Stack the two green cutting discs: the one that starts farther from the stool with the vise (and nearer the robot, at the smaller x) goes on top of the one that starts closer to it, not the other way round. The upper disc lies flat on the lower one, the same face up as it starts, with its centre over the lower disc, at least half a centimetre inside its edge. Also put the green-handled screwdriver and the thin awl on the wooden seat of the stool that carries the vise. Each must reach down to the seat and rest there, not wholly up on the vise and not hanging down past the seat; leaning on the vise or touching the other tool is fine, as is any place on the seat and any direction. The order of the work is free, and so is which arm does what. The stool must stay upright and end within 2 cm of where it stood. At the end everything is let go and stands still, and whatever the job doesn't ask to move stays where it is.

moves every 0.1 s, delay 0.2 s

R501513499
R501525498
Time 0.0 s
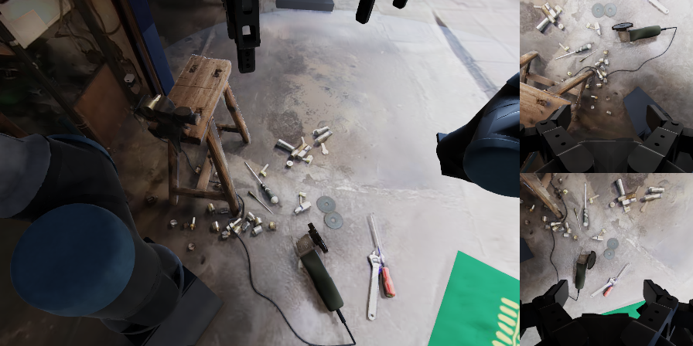C557 R550556370501600500584499555085 L491556339500600498522498402085

R503545495
R503555494
R505570492
R505576492
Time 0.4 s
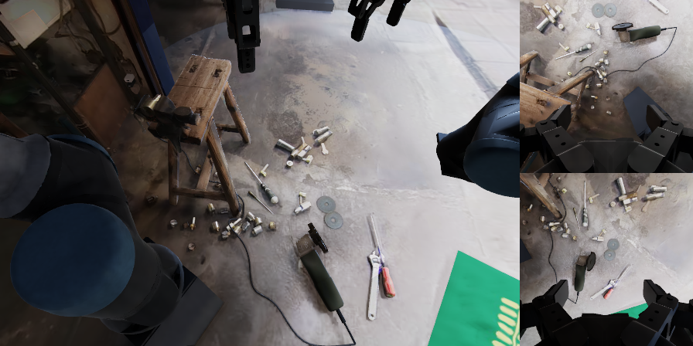C557 R551566369501600501584499555085 L491556339500600498522498402085

R506581491
R506581491
R506580491
R506580491
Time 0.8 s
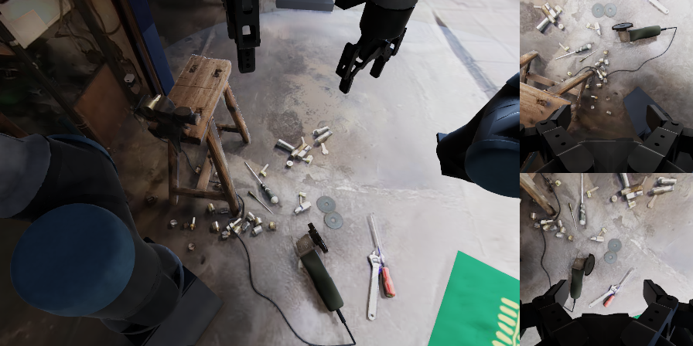C557 R552593367501600501584499555085 L491556339500600498522498402085

R507581491
R508581490
R509580490
R510580489
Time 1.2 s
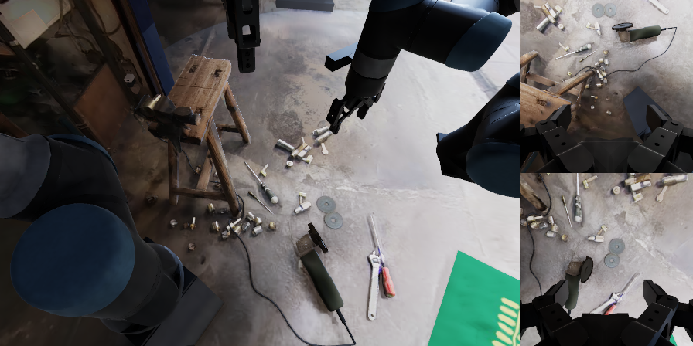C557 R553622364501600501584499555085 L491556339500600498522498402085

R511579489499500500500
R513579488
R515579488
R516578488
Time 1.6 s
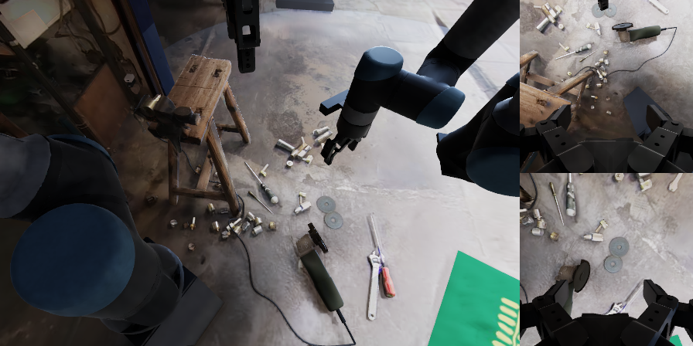C557 R556650362500600501584499555085 L491556339500600498522498402085

R519577487
R520576487
R523575487
R523573488
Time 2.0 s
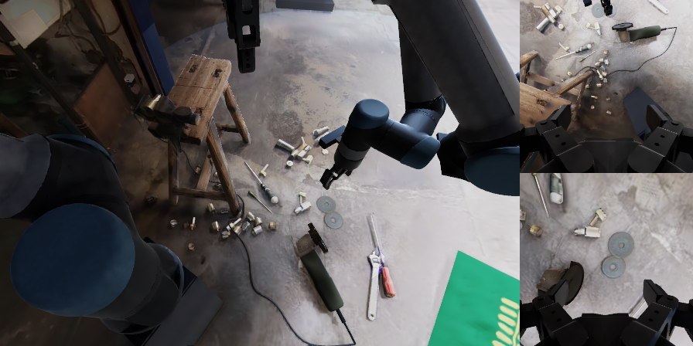C557 R561679358500600501584500555085 L491556339500600498522498402085

R521566489
R517561490
R513552493
R510545495
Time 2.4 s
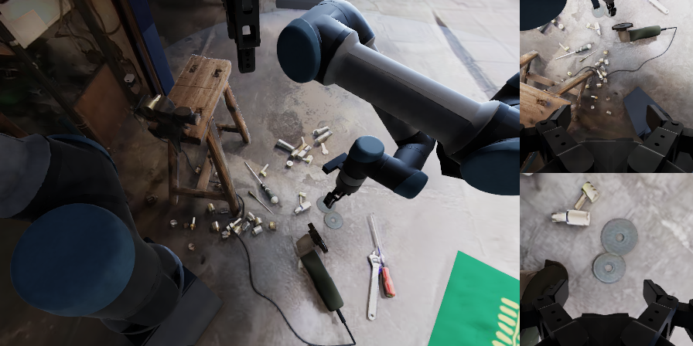C557 R568704354500600500584500555085 L491556339500600498522498402085

R506534497
R504528497
R502515498
R502507498
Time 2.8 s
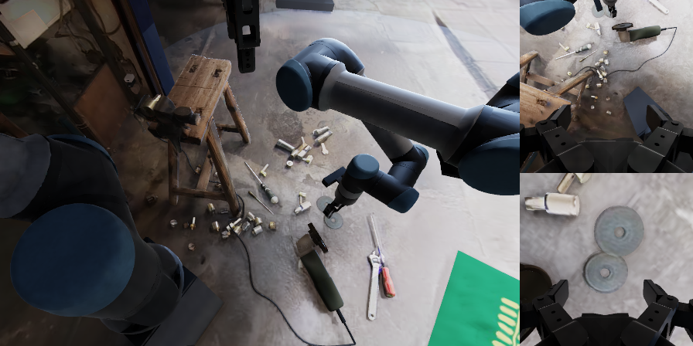C557 R570720353500600500584500555085 L491556339500600498522498402085

R502500498
R502500498
R502500498
R502500498
R502500499
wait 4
R501510497
R501521496
R501529495
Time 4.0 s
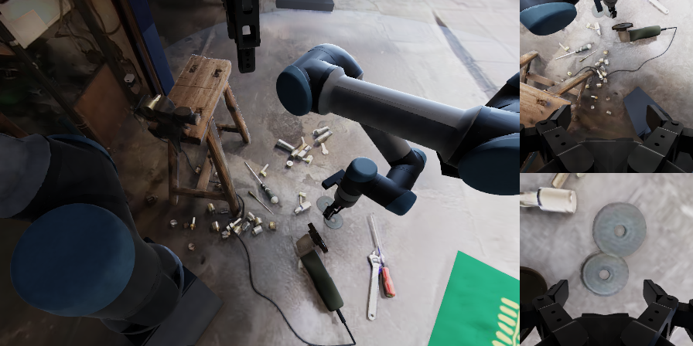C557 R571723352501600500584500555085 L491556339500600498522498402085

R500528497
R500524498
R500521499
R500516500
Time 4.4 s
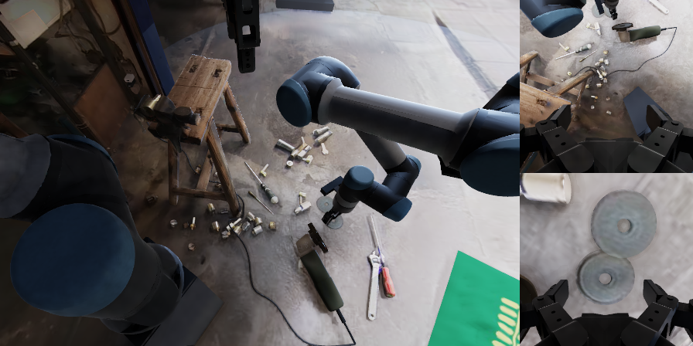C557 R572732351501600500584499555085 L491556339500600498522498402085

R499512500
R499506501
R499503501
R499501501
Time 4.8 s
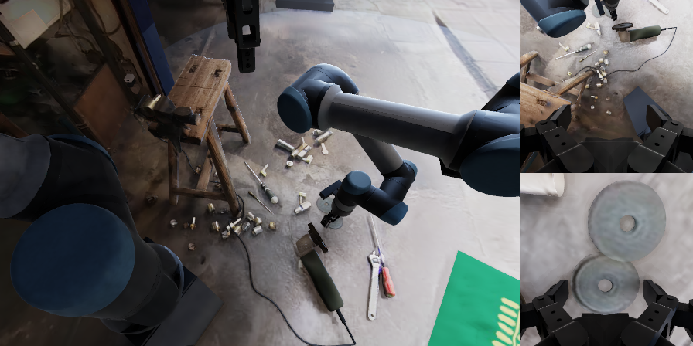C557 R572737350501600500584499555085 L491556339500600498522498402085

R498501501
R498501501
hold
R499500501500500501489
R499500501500500501489
R500500500500500500490
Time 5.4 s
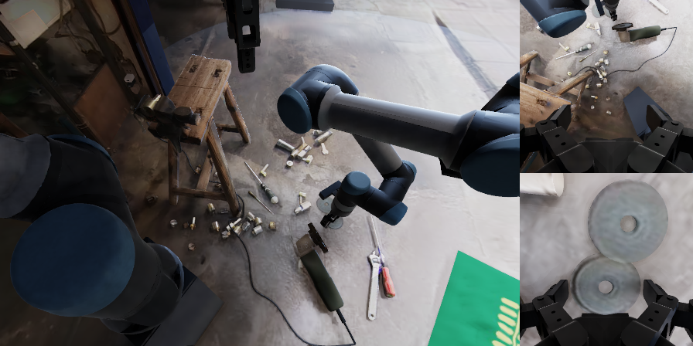C557 R572738350501600500584500555085 L491556339500600498522498402085

R501497500
hold
R500500500
R500500500
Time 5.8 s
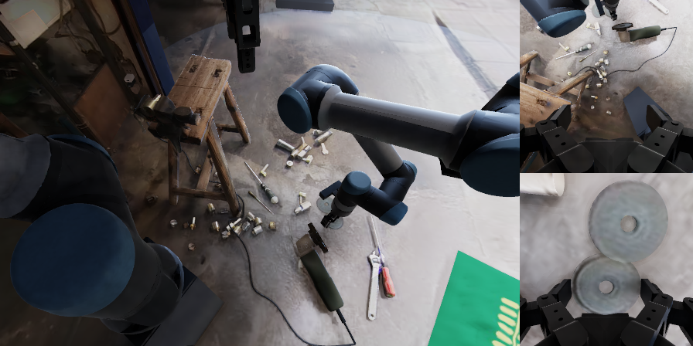C557 R572737350500600500584500555077 L491556339500600498522498402085

hold
R501494500
R501500500
hold
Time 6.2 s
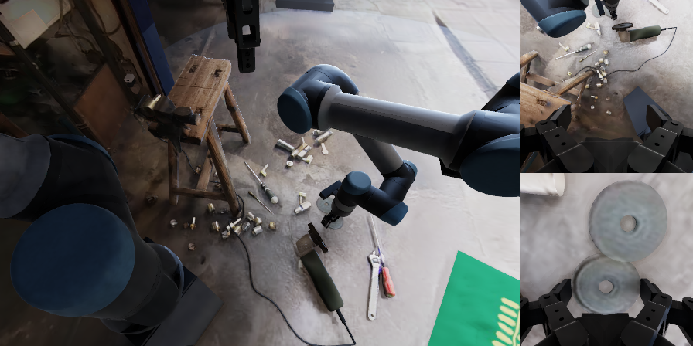C557 R572737350500600500584500555077 L491556339500600498522498402085

R500500499493500498490
R500500500500500500489
R500500500500500500490
R500501500503500501490
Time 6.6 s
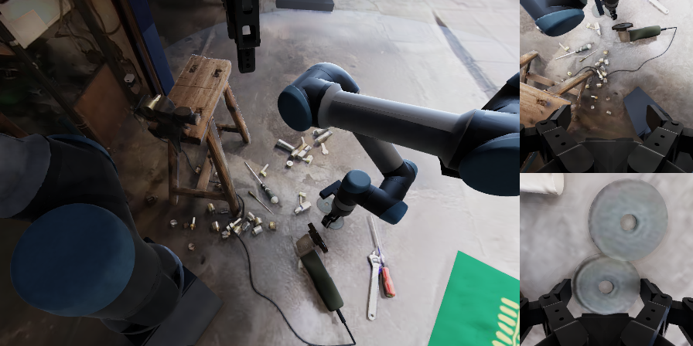C557 R572737350501600497584501555077 L491556339500600498522498402085

R501494499
R501499500
hold
R500502502
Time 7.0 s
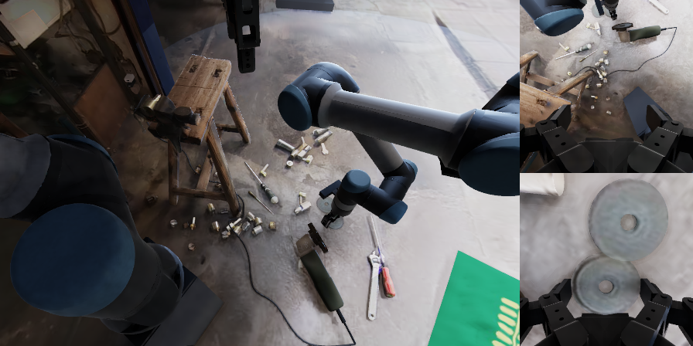C557 R572737350501600498584500555077 L491556339500600498522498402085

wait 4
R500499500
R500498500
R501495498494500498490
R501494497487500496490
R501493493485500496490
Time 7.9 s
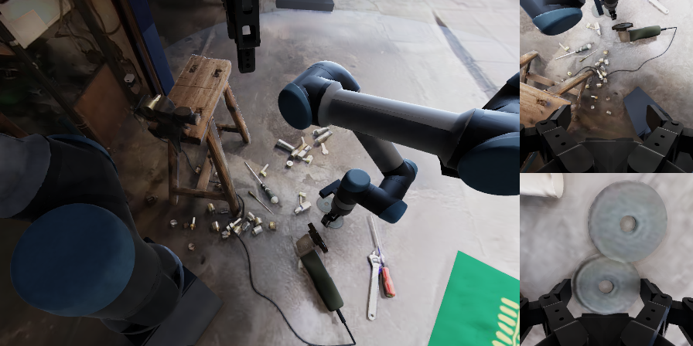C557 R572737350501600497584500555077 L491556339500600498522498402085

R502494490487500497490
R503493488493500498490
R502493490
R501495494
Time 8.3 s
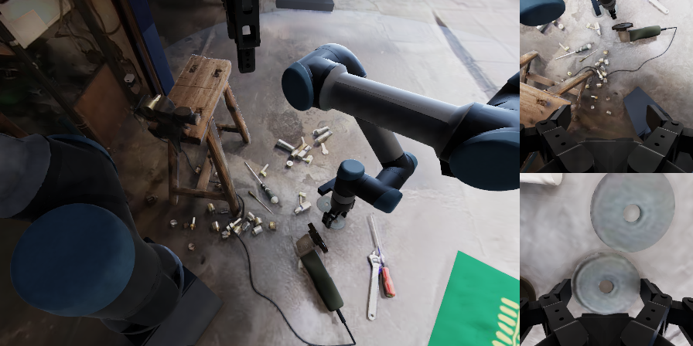C557 R573735348506598481584506554077 L491556339500600498522498402085

R500497498
hold
hold
hold
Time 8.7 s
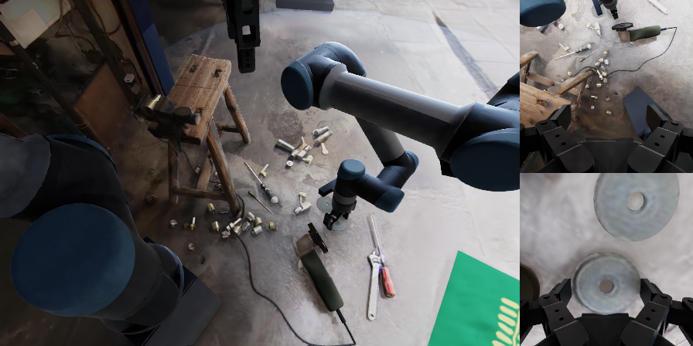C557 R573733346506598480584506554077 L491556339500600498522498402085

hold
R496497512504500501490
R493495523507500502490
R489496537511500504490
R488498542514500504490
R488500542513500504490
R490501537510500503490
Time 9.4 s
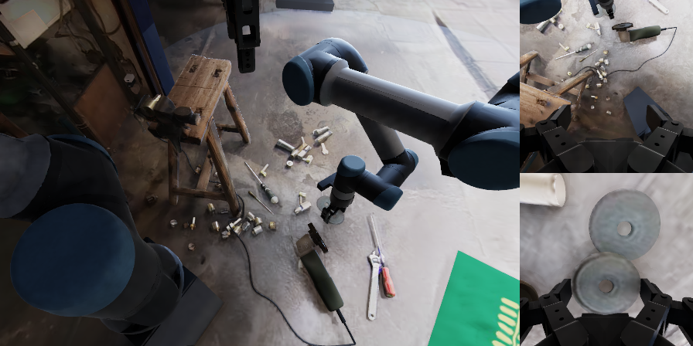C557 R571732354503599489584503554077 L491556339500600498522498402085

R492507527505500502490
R494512520
R496514511
R499513505
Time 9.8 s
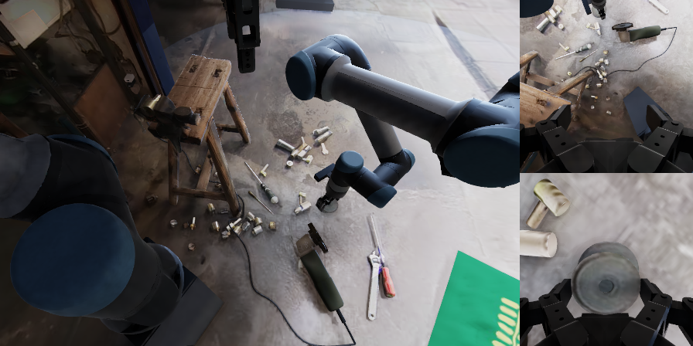C557 R567733366500600500584500555077 L491556339500600498522498402085

R500508501
R501504500
hold
hold
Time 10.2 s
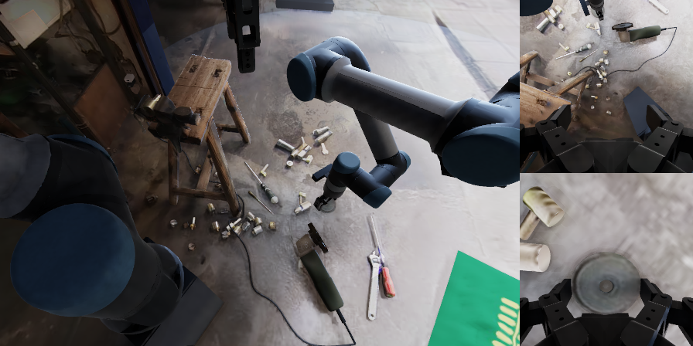C557 R567736368500600500584500555077 L491556339500600498522498402085

R500501500500500500514
R500501500500500500509
R500489500500500500509
R500478500
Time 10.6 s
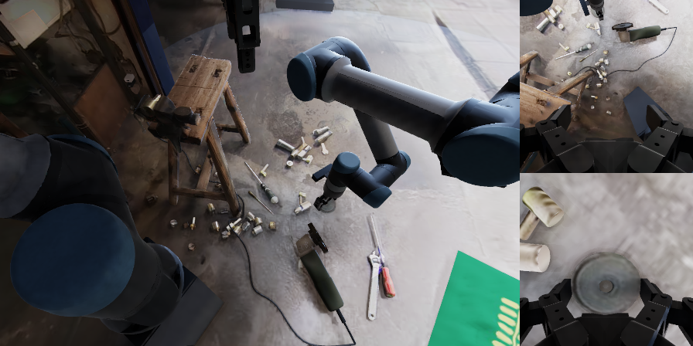C557 R567736368500600500584500555080 L491556339500600498522498402085

R493463501
R486456503
R463460508
R446469513500502500500
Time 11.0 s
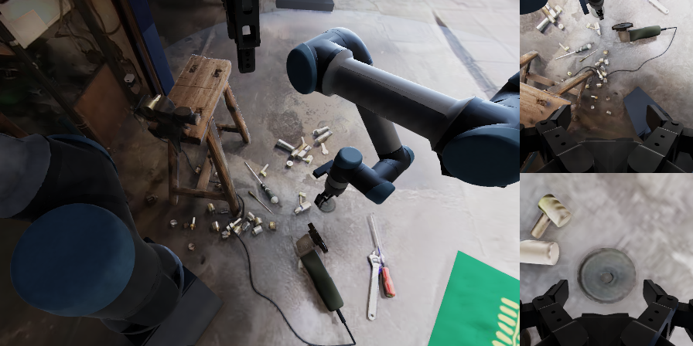C557 R566728368500600500584500555085 L491556339500600498522498402085

R430482516
R428487516500503500500
R428493515
R431493515
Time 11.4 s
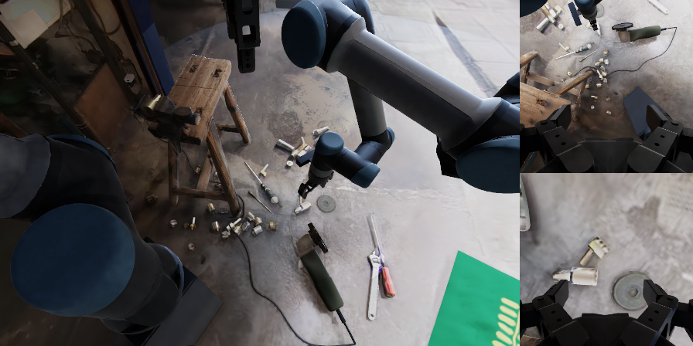C557 R547718373500600500585500553085 L491556339500600498522498402085

R438497512
R443500510
R452505507
R458507506
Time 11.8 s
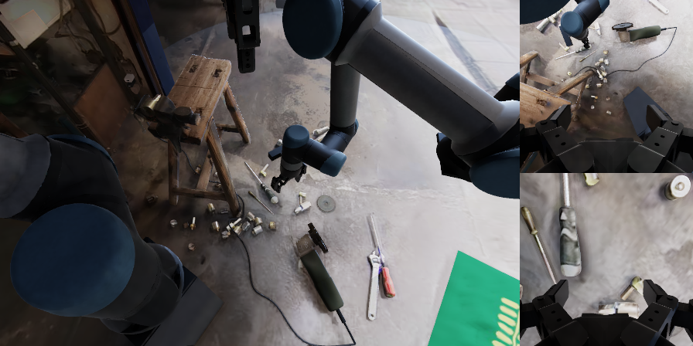C557 R523716378501600500585500552085 L491556339500600498522498402085

R468508504
R474508503
R486505501
R494502500
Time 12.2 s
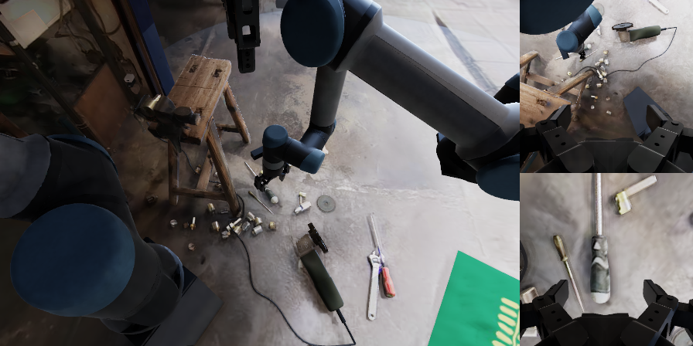C557 R509719381500600500585500552085 L491556339500600498522498402085

hold
hold
R501510498500500500465
R502519498500499500465
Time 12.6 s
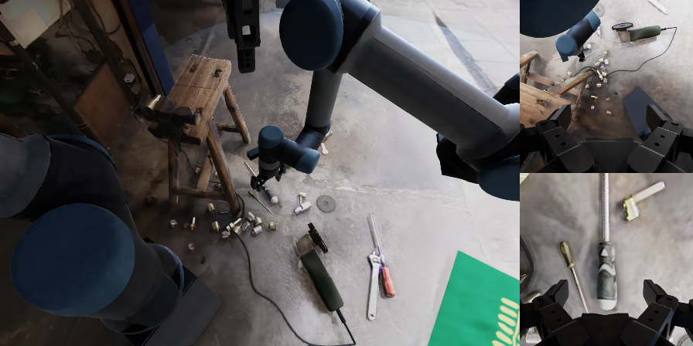C557 R506720381500600500585500552085 L491556339500600498522498402085

R502525498500499500466
R502524499500498500480
R501520500500499500495
R500518500
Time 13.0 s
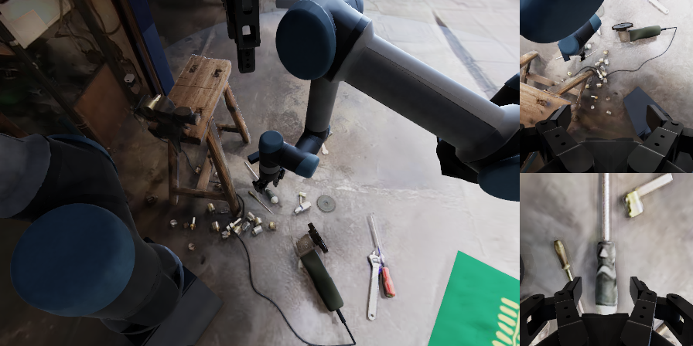C557 R507726380500600500585500553053 L491556339500600498522498402085

R499512501
R500510501
R500505501
R500503500
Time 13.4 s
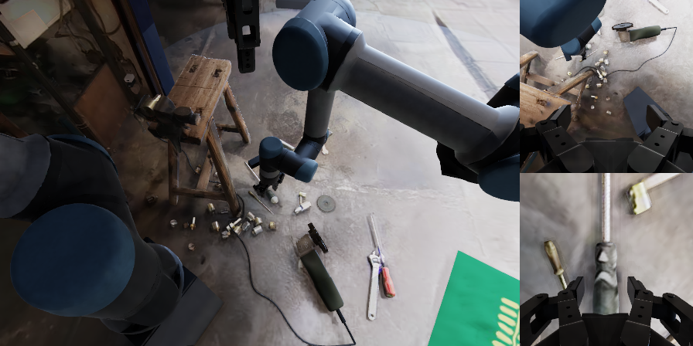C557 R507732380501600500585500553050 L491556339500600498522498402085

hold
hold
R500500501500500500460
R500500501500500500460
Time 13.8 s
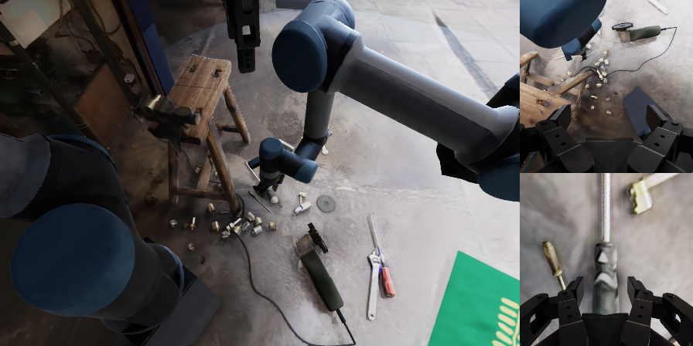C557 R507733380501600500585500553050 L491556339500600498522498402085

R500500500500500500460
R499500500500500500465
R499500500500500500471
R500500500500500500471
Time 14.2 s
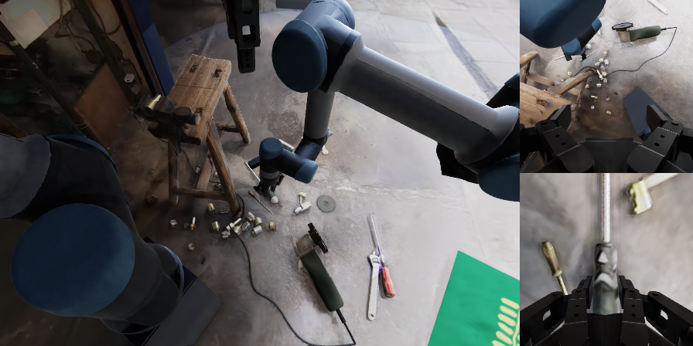C557 R507733380501600500585500553029 L491556339500600498522498402085

R500500500500500500471
R500488500
R500477500
R500457500
R499446501
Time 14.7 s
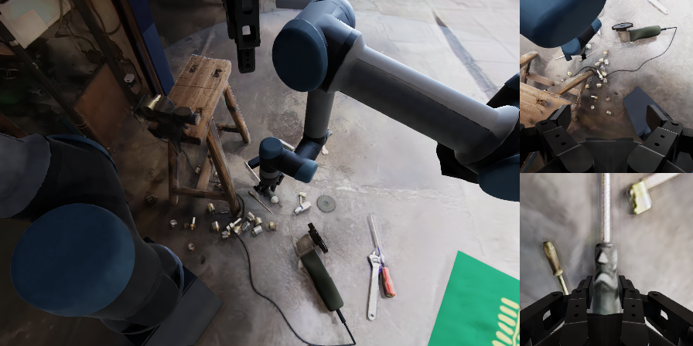C557 R507731380501600500585500553029 L491556339500600498522498402085

R499429501501503500490
R498421501501505501490
R499414502500509501490
R499415503500511501490
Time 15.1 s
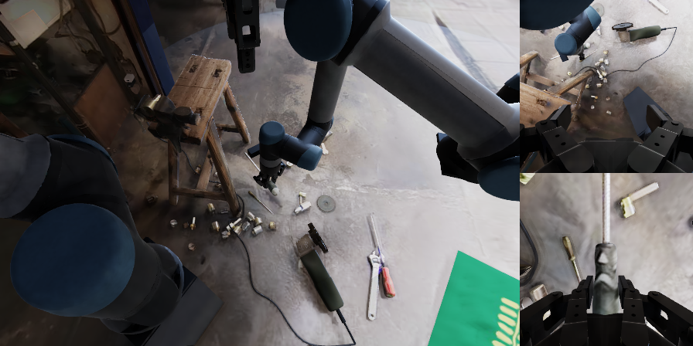C557 R508711380501600500585499552029 L491556339500600498522498402085

R500415506500514500490
R500415508500514500490
R500415509500515500490
R500415509500516500490
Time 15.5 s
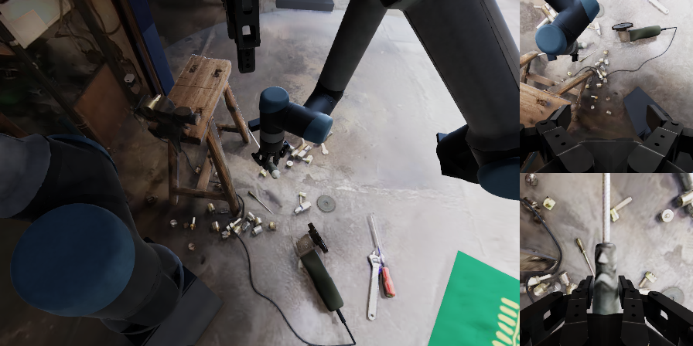C557 R508680381501600500592499539029 L491556339500600498522498402085

R500416510501517500490
R500416510500517500490
R492417512500516501490
R484418513500516501490
